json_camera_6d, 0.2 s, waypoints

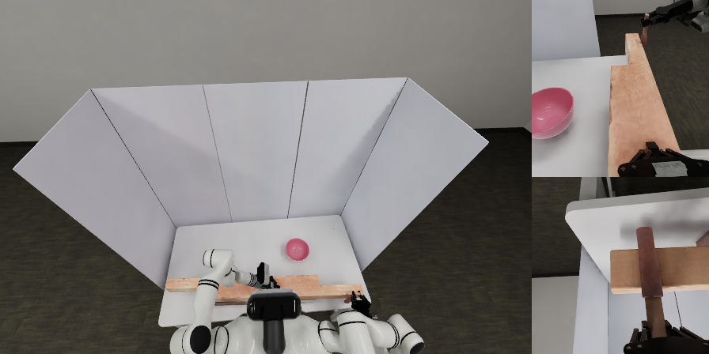R 454 588 1104, -3 -49 87, -100 1 -3, 24. L 63 585 1170, 71 45 54, 3 75 -66, 0. Camera 1421, 1 -66 -75
{"right": {"position": [0.454, 0.588, 1.104], "rotation": [-0.004, 0.874, 0.486, -0.999, 0.014, -0.032], "gripper": 0.024}, "left": {"position": [0.063, 0.585, 1.170], "rotation": [0.708, -0.481, -0.517, 0.028, 0.750, -0.660], "gripper": 0.000}}

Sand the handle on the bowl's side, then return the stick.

{"right": {"position": [0.467, 0.593, 1.103], "rotation": [0.004, 0.881, 0.472, -1.000, 0.016, -0.022], "gripper": 0.000}, "left": {"position": [0.061, 0.586, 1.172], "rotation": [0.715, -0.477, -0.512, 0.028, 0.750, -0.661], "gripper": 0.000}}
